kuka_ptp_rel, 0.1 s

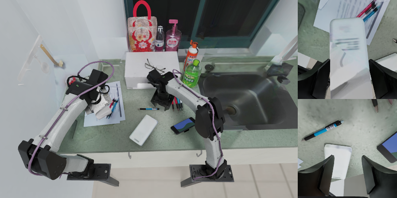R joints 37 121 106 -69 10 62, 332 -58 108, 19 -8 -98, -43 -90 -2, 54. L joints -19 80 78 -69 -21 -47, 274 253 209, 42 23 -88, 52 -86 2, 73. Camera -115 4 920, 52 1 -85, 1 -100 0

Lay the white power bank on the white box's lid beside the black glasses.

R: PTP_REL {A1 1.00, A2 1.32, A3 -1.20, A4 1.86, A5 0.52, A6 1.53}
R: GRIP(50.8)
L: PTP_REL {A1 5.33, A2 -3.30, A3 -3.53, A4 5.26, A5 3.60, A6 7.61}
L: GRIP(58.0)
